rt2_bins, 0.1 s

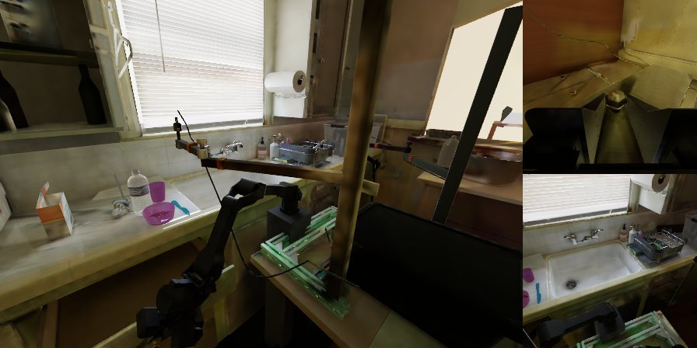R -48 589 28, 28 63 -73, -1 76 65, 24. Camera -508 616 643, 70 -62 -35, -66 -75 1

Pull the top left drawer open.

0 127 128 128 128 129 128 219
